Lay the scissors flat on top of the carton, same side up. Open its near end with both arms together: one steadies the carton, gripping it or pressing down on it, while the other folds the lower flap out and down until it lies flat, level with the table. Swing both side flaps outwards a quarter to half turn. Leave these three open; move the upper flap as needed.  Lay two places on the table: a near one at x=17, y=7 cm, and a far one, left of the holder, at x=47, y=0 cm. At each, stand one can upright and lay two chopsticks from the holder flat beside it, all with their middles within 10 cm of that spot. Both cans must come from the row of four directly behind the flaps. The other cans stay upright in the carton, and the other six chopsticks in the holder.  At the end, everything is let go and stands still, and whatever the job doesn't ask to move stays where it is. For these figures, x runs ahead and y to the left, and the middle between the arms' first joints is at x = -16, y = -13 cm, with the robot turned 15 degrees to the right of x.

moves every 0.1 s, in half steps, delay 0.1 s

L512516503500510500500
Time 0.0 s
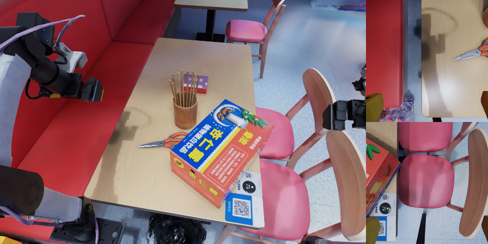C550 R604603330507588547599499486094 L429604357508589545599498487094

L527532506498520502500
L547562512498536504494
L566574518501552506494
L583588527503564506491
L591594534506574503494
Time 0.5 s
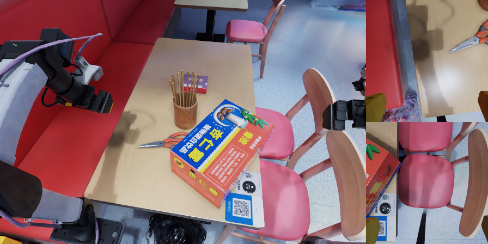C550 R604603330507588547599499486094 L437618357514593535594499467086

L598602540506578503492
L598608544504580504495
L602610545504582504492
L602610543506582501494
L602610539506582499492
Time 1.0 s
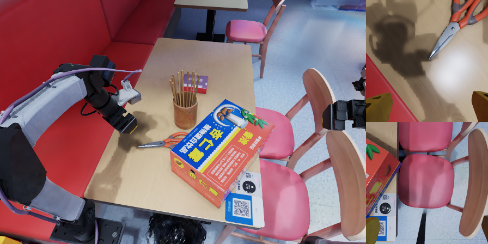C550 R604603330507588547599499486094 L456642361524595520567499426074

L602610537504582500495
L591598532504576498494
L583586529504568498500
L564558524506554495500
L554536523505542493500
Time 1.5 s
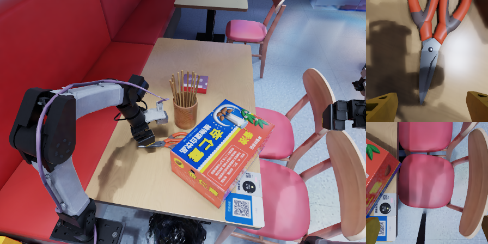C550 R604603330507588547599499486094 L472665365526596504526497404066

L538512519507528493500
L525500514505516493500
L517494507503510494500
L512494505499506494500
L512494503499506494500
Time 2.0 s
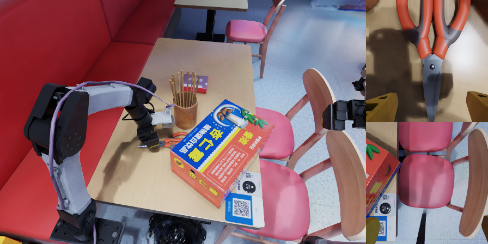C550 R604603330507588547599499486094 L474666367527596505519500402066

L512494503499504494500
L508498499
L506502497
L504502498
hold
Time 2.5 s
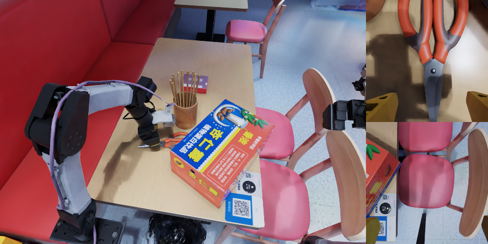C550 R604603330507588547599499486094 L475666368530595504517499401066

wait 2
L502520498
L504540498
L504558498500502500500
L501570494
L501564494
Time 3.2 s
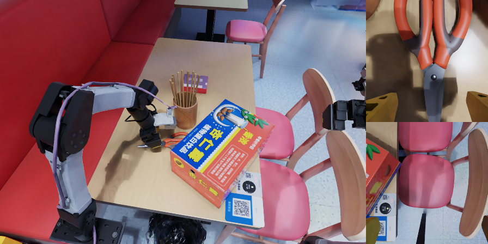C550 R604603330507588547599499486094 L476672367530595503516498401066

L502554498
L502546500
L500544500
L498534498
L498522496
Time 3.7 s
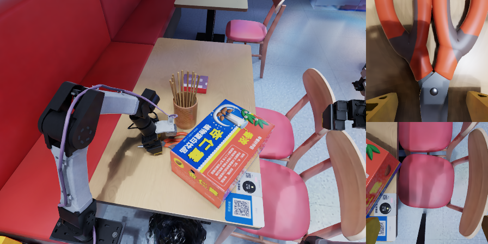C550 R604603330507588547599499486094 L477680368530595504516499401066

L495516494
L495516492
L493516491498500502460
L493516491498500502460
L491516491498500504463
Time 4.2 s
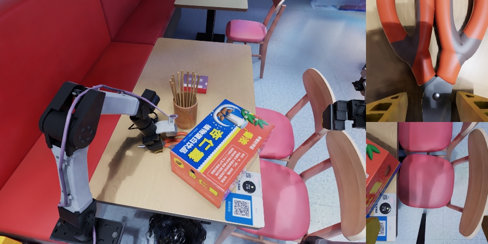C550 R604603330507588547599499486094 L478680368532595504515499401027

L489516493499498506482
L489516493499498506484
L489516493499498506484
L489516493499498506484
L485492493
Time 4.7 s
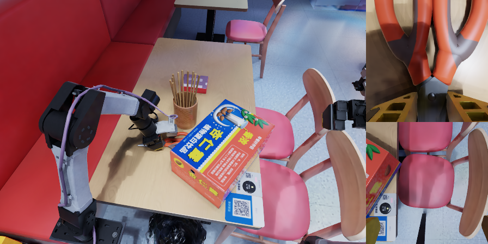C550 R604603330507588547599499486094 L478680368532595504515499401027

L481468492
L475422492499498506490
L473376492
L476332496502498502490
L478306504506494499490
L482312496502492500490
L484328481498490502490
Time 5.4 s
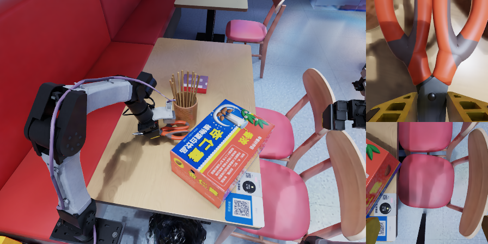C550 R604603330507588547599499486094 L476654370531595506516501401027

L511370467492480503490
L537398461492472503490
L577434459494460503490
L605456465496452500490
L620472477500442500490
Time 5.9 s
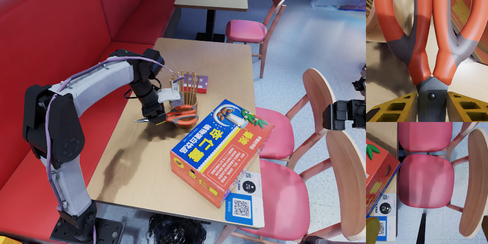C550 R604603330507588547599499486094 L488638364529596507527499404027

L626484493500434500490
L633490502502426500490
L639488506506424497490
L627482507508426495490
L613480506508430495490
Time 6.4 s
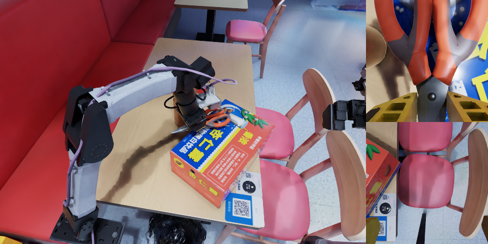C550 R604603330507588547599499486094 L519640359524596514555498416027

L577478509506440497490
L549480512506450499490
L511482513504462502490
L491480513506474503490
L485478511506482501490
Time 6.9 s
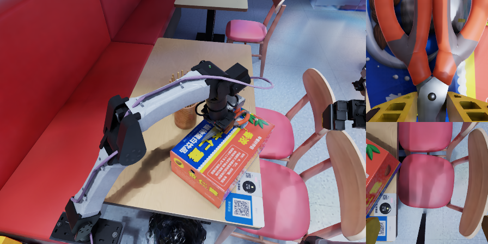C550 R604603330507588547599499486094 L532641358520596518572498431027

L489476513508488499490
L493476515508490499490
L495476514510492497490
L497478512508494497490
L497486510506496497490
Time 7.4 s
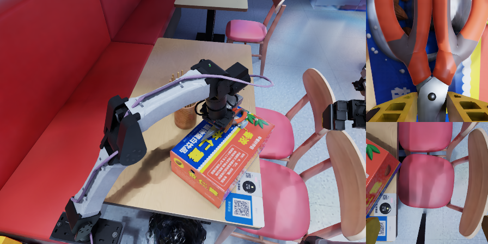C550 R604603330507588547599499486094 L531640359518596520576500434027

L499486506
L500486504
L502486504
L502486504
L502486502
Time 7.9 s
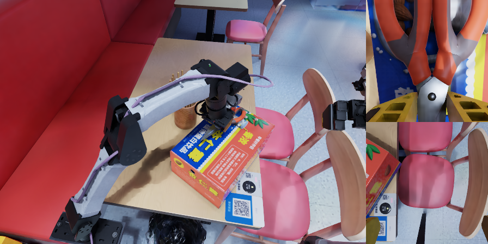C550 R604603330507588547599499486094 L531639360518596522576500435027

L502486502
L502488502
L500488502
L500492502
hold
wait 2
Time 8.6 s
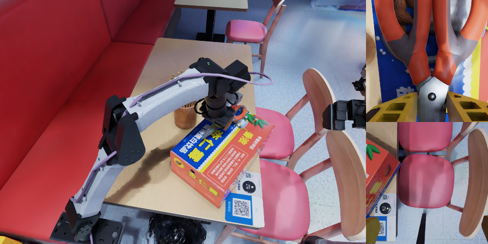C550 R604603330507588547599499486094 L531638360520595523576500435027

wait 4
L502518498
L502532498
L500542498
L500542498
L502536500
L504530500
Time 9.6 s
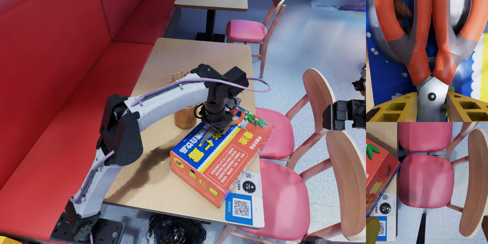C550 R604603330507588547599499486094 L531644360519596522576500435027

L502518500
L500516498
L498514496
L495514494
L495514494496502504540
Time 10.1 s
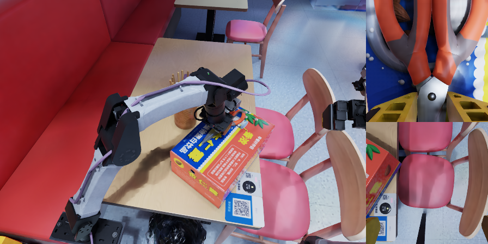C550 R604603330507588547599499486094 L531645360521595524576499435027

L495512494496502504540
L493512495496502504527
L493512493
L493512493
L495510494
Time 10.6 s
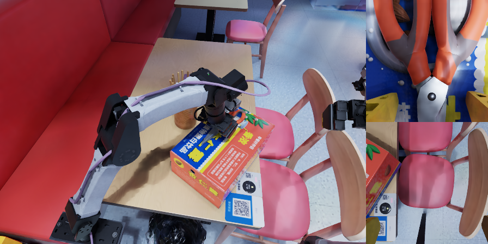C550 R604603330507588547599499486094 L531645360521595524576500435065

L495486494
L495460494
L488432501504496502500
L483422510510490499500
L461456515518480502496
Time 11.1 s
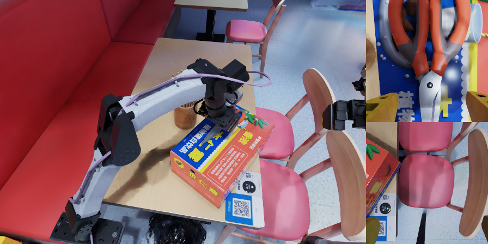C550 R604603330507588547599499486094 L531635361523593527576500435065

L446468525530472499496
L435472538543462492493
L443464555557458481495
L448462575568452474492
L449460585576448469494
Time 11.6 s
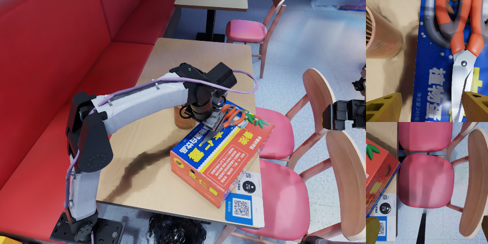C550 R604603330507588547599499486094 L517634362517587547585511449055

L448458589580444469492
L444450591583442467495
L446444589583442465493
L443440583583444465495
L445436577577448465494
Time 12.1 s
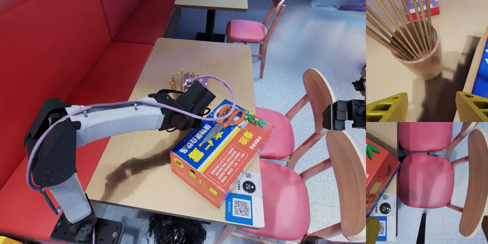C550 R604603330507588547599499486094 L503634373506558581597516481044

L446434569575450467500
L453434558566456470500
L458438546558462475500
L475448530542474480500
L486464519527482486500
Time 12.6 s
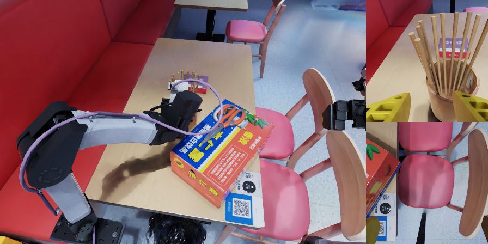C550 R604603330507588547599499486094 L494628382492528596600505507041

L495476512517488490500
L497488508510492495500
L499496508506494497500
L499500506504494500500
L501504506
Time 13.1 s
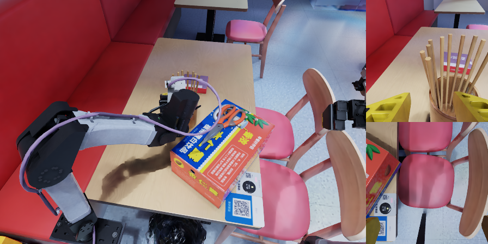C550 R604603330507588547599499486094 L493625383489522597599500511041

L500506504
L502504504
hold
L502496502
L502498502
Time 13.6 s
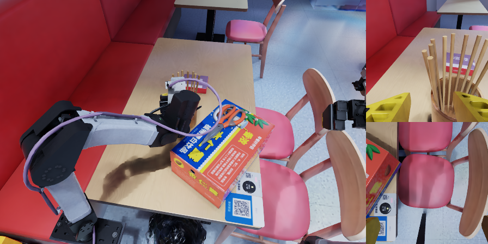C550 R604603330507588547599499486094 L493626384488522597599501512041

L502496502
L502496502
L502496502
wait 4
L501510508508500497500
L502520518516498495500
L500530524521496492500
